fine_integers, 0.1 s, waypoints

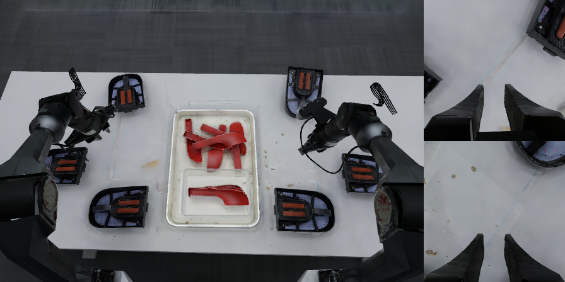R 366 -286 82, 20 4 -98, 52 -85 7, 24. L 400 324 92, 22 -3 -97, 63 -76 17, 24. Camera 1 -2 856, 43 1 -90, 0 -100 -2
36587,-28597,8229,29909,8505,3190,2396,39996,32430,9210,28304,10438,3023,2424

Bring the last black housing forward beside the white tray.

42450,-30383,8512,30565,4717,3438,2498,48618,29696,9741,29715,7229,4979,2474
